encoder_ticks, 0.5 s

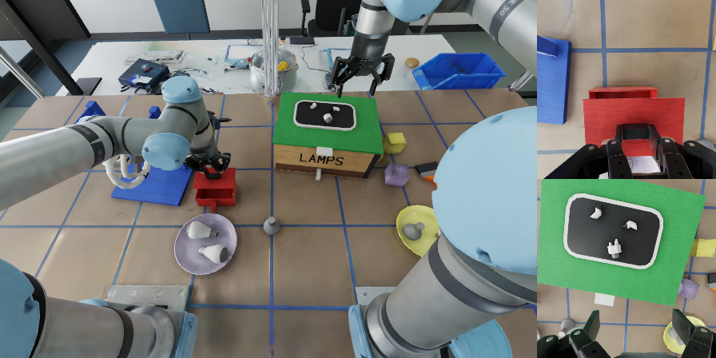R joints 90 -78 78 -86 -91 -2, 566 -230 323, -8 -1 -100, 6 -100 1, 88. L joints -97 -90 -121 -59 90 -8, 422 188 144, 0 0 -100, 0 -100 0, 34. Camera 1 -5 750, 55 3 -83, 1 -100 -2
3074,1165,2931,1067,1013,2020,88,949,1026,676,1377,3076,1961,34

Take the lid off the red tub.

3074,1165,2931,1067,1013,2020,88,754,887,709,1482,3078,1766,0
